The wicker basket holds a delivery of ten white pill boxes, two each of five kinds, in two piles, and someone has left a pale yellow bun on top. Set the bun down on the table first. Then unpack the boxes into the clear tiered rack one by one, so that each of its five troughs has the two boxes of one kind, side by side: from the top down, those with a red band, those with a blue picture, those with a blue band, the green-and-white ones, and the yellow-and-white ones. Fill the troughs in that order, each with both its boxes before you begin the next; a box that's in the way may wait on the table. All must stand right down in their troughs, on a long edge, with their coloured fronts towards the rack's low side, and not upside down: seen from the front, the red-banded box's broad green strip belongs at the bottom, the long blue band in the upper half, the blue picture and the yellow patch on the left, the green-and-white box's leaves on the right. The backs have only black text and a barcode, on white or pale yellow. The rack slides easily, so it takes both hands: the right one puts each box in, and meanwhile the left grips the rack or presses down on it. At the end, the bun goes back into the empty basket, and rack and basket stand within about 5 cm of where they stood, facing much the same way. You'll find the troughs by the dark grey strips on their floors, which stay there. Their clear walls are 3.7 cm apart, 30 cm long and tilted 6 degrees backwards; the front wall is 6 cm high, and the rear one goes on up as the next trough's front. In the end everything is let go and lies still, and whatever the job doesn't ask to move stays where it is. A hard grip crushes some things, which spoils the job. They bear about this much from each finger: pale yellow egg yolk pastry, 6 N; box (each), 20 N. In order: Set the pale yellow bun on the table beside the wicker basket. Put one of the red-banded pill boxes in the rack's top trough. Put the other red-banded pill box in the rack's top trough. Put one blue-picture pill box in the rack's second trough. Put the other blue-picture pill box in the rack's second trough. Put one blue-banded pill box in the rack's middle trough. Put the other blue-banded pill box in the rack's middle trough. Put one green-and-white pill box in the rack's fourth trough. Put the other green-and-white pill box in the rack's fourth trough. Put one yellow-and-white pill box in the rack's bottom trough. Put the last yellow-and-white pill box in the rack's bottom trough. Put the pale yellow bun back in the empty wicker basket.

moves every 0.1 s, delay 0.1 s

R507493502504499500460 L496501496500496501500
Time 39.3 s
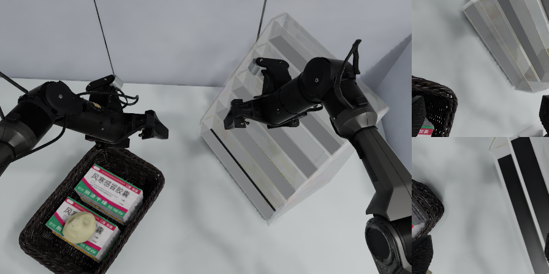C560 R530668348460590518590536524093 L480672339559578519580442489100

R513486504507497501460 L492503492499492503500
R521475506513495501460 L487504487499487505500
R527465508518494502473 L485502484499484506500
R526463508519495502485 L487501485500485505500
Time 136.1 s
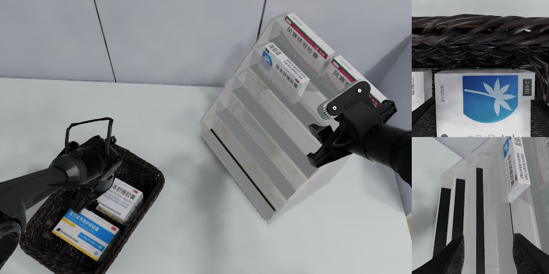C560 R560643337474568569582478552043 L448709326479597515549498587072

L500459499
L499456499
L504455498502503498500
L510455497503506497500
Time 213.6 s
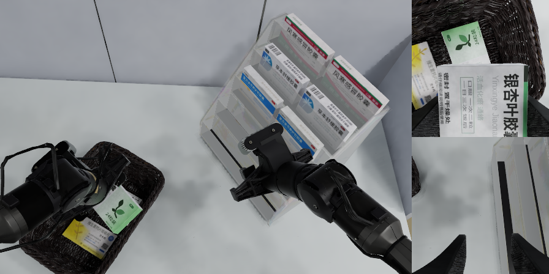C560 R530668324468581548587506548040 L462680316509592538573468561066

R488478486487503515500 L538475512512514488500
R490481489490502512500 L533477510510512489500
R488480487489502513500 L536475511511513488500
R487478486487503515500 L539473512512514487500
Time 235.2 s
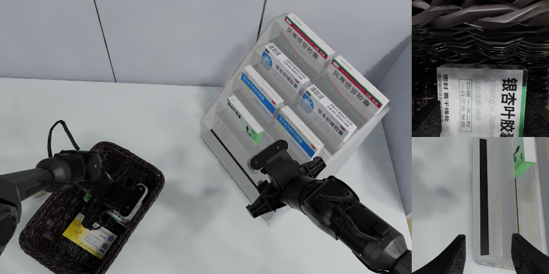C560 R542676322485583554582480553041 L462720318518598499450508414065

L499493500
L499485500
L499471501
L499458501
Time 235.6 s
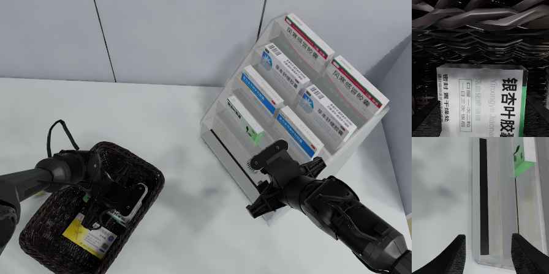C560 R542676322485583554582480553041 L462717318518598499451508413065

L499453502
L499452501
L499452500
L500451500500500500500
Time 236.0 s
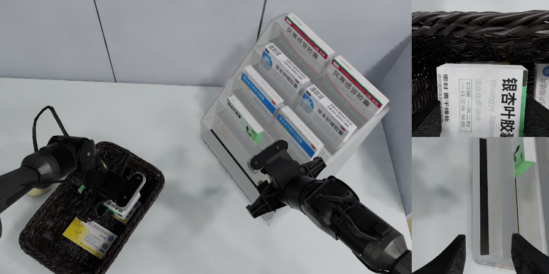C560 R542676322485583554582480553041 L463703319518598499451508413065

L507455504500495497500
L515460508500490494500
L524469512499485491500
L531475514498481489500
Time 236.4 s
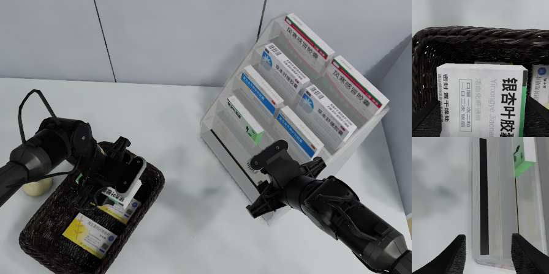C560 R542676322485583554582480553041 L467691321523597501459510409065

L535478515496479487500
L536481515495478486500
R499497499499502503500 L536481516494478486500
R497494498499504506500 L536480516494478486500
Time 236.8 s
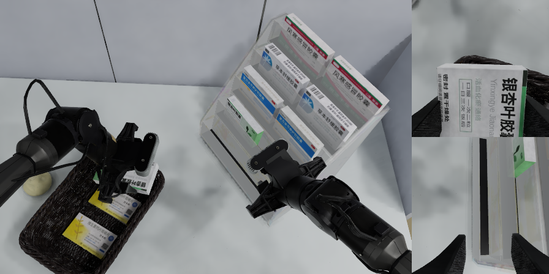C560 R542676322485583554582480553041 L478686325536593502483509402065

R495489496498508511500 L536479516494479486500
R493484495498512516500 L536478516494479485500
R492481494497514519500 L535477517493479485500
R491480494497514521500 L535476517493479485500
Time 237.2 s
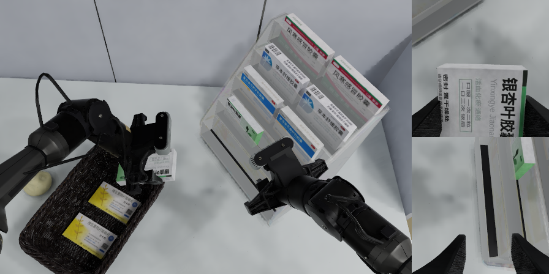C560 R539671321478581555590495544041 L491680330549587505510500400065

R491480494497514521500 L535474516492480484500
R491479494497514521500 L535473515491480484500
R490478495497514521500 L534473515490481484500
R490478496497514521500 L533472514490481484500
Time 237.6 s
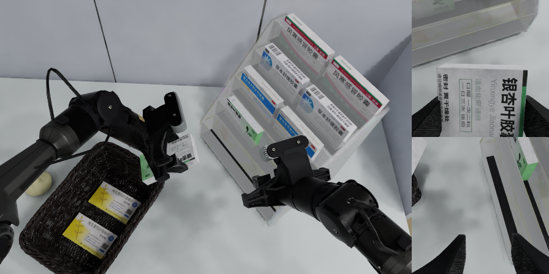C560 R537666319471578556594513531041 L501675334560580507528488405065

R489478496497514521500 L532472513489482484500
R489478496498514522500 L532471513489483484500
R489476496498514522500 L532470512488483484500
R488475496499513522500 L531469512487484484500
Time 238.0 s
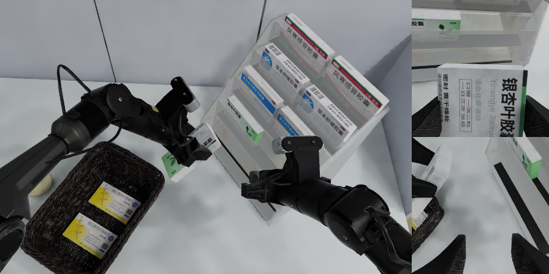C560 R534659317463572558592536513041 L512668337571570509543467416065

R488476496499513522500 L530468511487484483500
R489475497499513522500 L529468510486485483500
R491481501500511517500 L525471509488487485500
R492488504501508512500 L519474507490490488500
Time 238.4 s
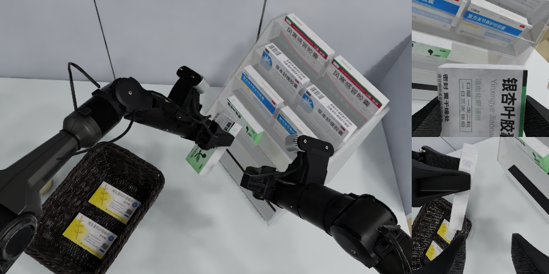C560 R531654315458567561585553500041 L521661339579560511549449429065

R492492506501505508500 L514478506493493490500
R493494506502503507500 L511481506495494492500
R494496505502502505500 L509483506497495494500
R494499507502501503500 L508484505497496494500
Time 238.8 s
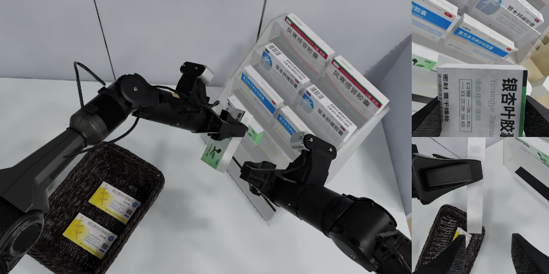C560 R529651316456563564580560496041 L525658340583555511549438439065

R494504508 L507484504498496494500
R494506509 L507484504498496494500
R494508509 L506484504498496495500
R496507507 L504486504499497496500
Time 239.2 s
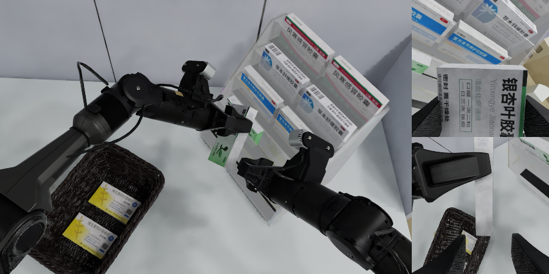C560 R527651317455562565579561497041 L527656340584552512549434443065

R497506505 L502488504501498497500
R498505504 L501490504502499498500
R499505504 L500490504502500498500
R499506504 L500490503
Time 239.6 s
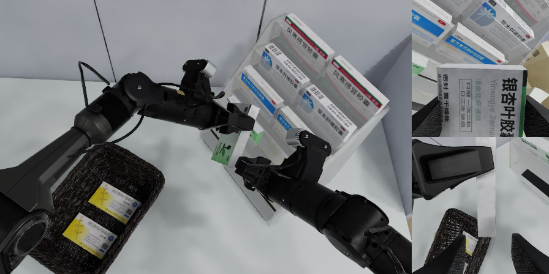C560 R527652318455562565579561497041 L528655341585552512549433445065

R499505503 L500491502
R499505502 L499492502
R500504502 L499494501
R500502501 L499496501
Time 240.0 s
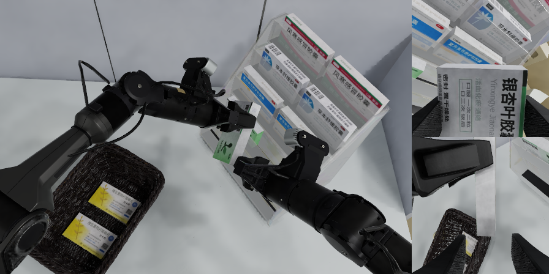C560 R526653319455562565579561497041 L528654341586550513548432444065

L498498501
L498498500
hold
hold
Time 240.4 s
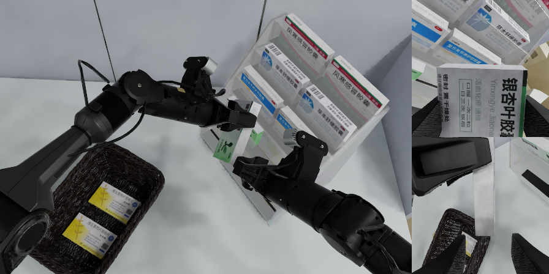C560 R526653319455562565579561497041 L528653341586550513548433443065

hold
hold
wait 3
R497503505
R494505511
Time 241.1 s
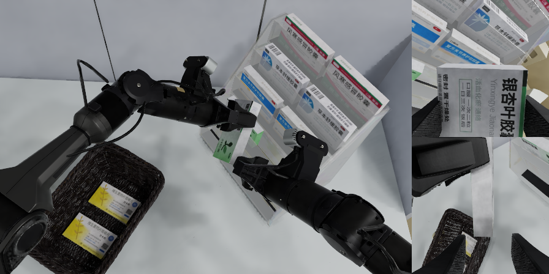C560 R526654319456562565580560497041 L528653341586550512547433443065

R489509518
R485510521500500500500
R485507518
R488503515
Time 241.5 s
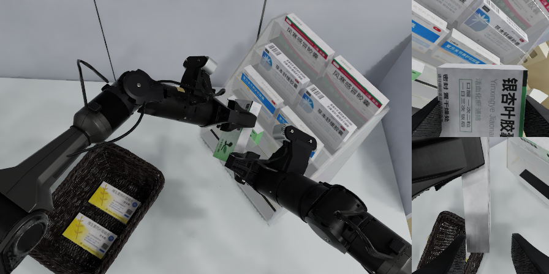C560 R523659325457564564581559495041 L528653341586550512547433443065

R493498510
R496494506
R497492503502500502495
R498492503502500501495
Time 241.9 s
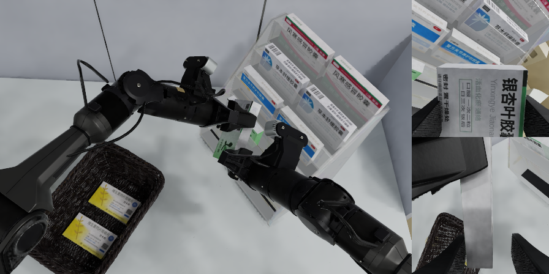C560 R522660326457564564580559495039 L528653341586550512547433443065

R498493503502500501492
R498493502502500501492
R498494502501500501492
R498496501500500501492
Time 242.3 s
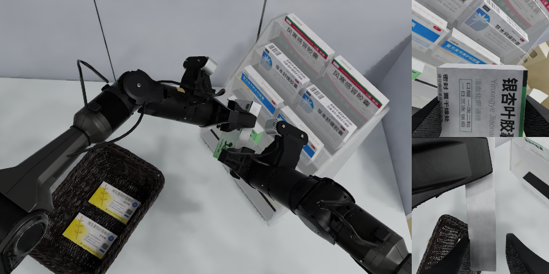C560 R522659327457562565580560496028 L528653341586550512547433443065

R499498500500500500492
R499501499500500500492
R500502499499500500493
R500502499499500500495
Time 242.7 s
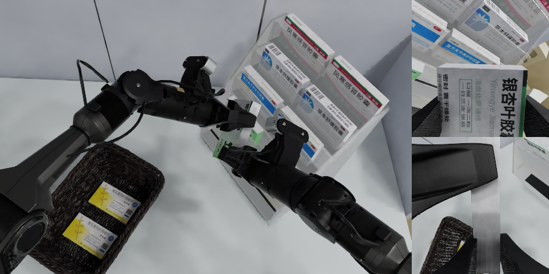C560 R521658327456562565580560496019 L528653341586550512547433443065

R500502499
R500502499
R500502499
R500501499500500500507 L500500501500499500517
L500500501500499500517
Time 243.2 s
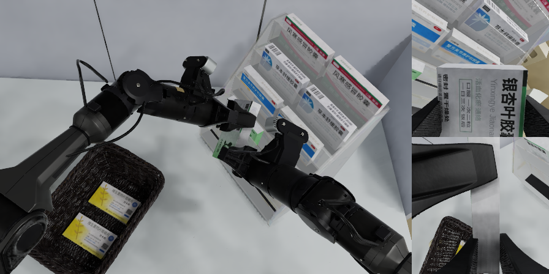C560 R521658327456562565580560496018 L528653341586550512547433443071

L500500501500499500510
hold
hold
hold
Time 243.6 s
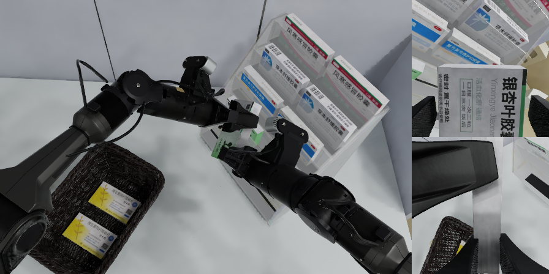C560 R521658327456562565579561496018 L528653341586550513548432444081

R505504500 L495499501501500501500
R510507500 L490497501
R513511501500498495500 L484508508506501504500
R515511502500496491500 L479521515510502506500
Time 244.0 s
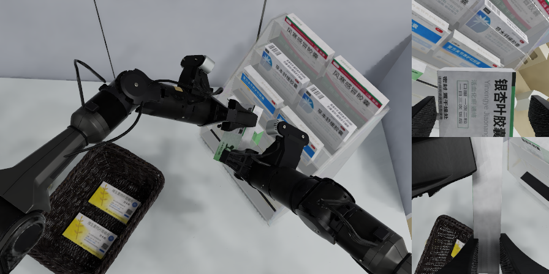C560 R524662327458565564582558495018 L525653342585550515549435442081

R511505502501496493500 L484522513509503506500
R510507501500495490500 L486527517511502507500
R509508500499495488500 L488532521512502507500
R510510500498494486500 L487539524513502509500
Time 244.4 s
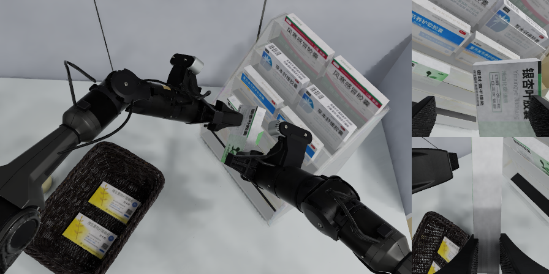C560 R527665327461569561587549500018 L520660348582554519551446433081

R510509502498494485500 L487543525513503509495
R510507503498493484500 L486542527513502509495
R510506503498493485500 L486541527514502509492
R511506503498492484500 L487541526513502509492
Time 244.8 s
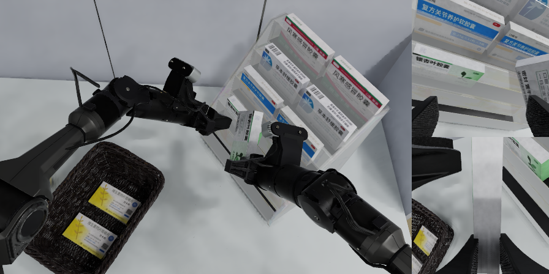C560 R530668327468576556594535505018 L515673356577558526554462425072

R512506502498492484500 L487541525513502509492
R512506502498492485500 L487541525513503508492
R512506502497492485500 L486541525513503508492
R513505502497491485500 L486540525513503508492
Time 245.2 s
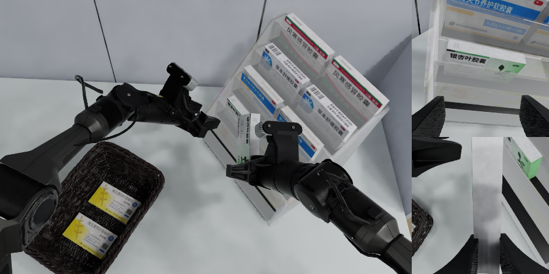C560 R533671327475582552597523512018 L511683363573560532555476420062

R513505501497491485500 L486540525513502509492
R515506500496490483500 L491540525512502508492
R515506500495490483500 L496539523510502507492
R513504500496492486500 L500530518508502505492
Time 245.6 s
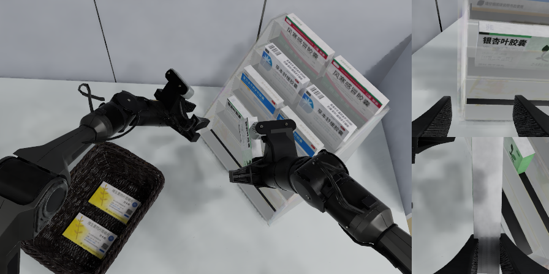C560 R536674326483588545597508521018 L508696371568562538554492417051

R515503500495490485500 L506520515505501502492
R517504499494489484500 L510513512503501501492
R520504498492487482500 L509508508501500500492
R520504497491487482500 L506505503500501500492
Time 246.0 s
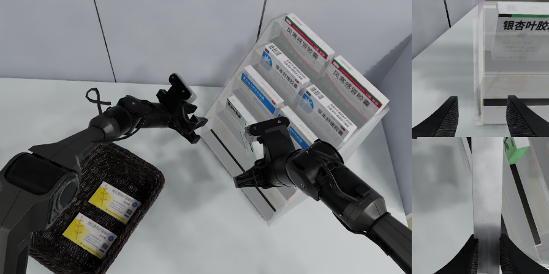C560 R541676326492592538594494533018 L508701375567562542555497416039

R515502497493490487500 L505503499500501500492
R513501497494492489500 L505502498500502500495
R512500498495493490500 L505503498
R513499498495493490500 L505503498
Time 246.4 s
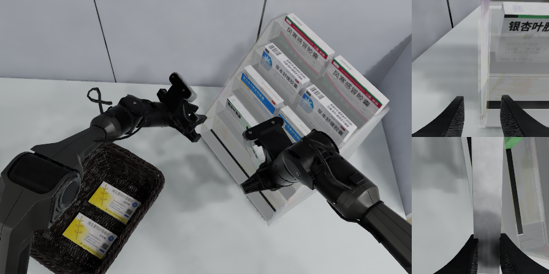C560 R544677324501595530589486543018 L508701376567562542555497417031

R513499498495493491500 L505502498
R512499498494493491500 L504501499
R512499498494493491500 L502500499
R509498499496495494500
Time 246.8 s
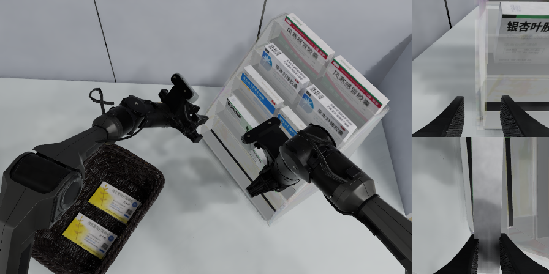C560 R547678323507597525583481552018 L509702376567562541555497416031

R507498499498498496500
R505497500
R504497501
R503497501
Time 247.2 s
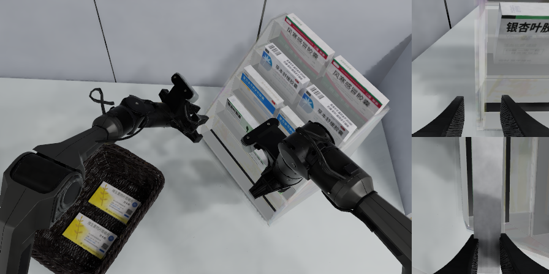C560 R548678323508597524582480553018 L509702376567562541554497416031

R503497501
R502498500
R502499500
hold
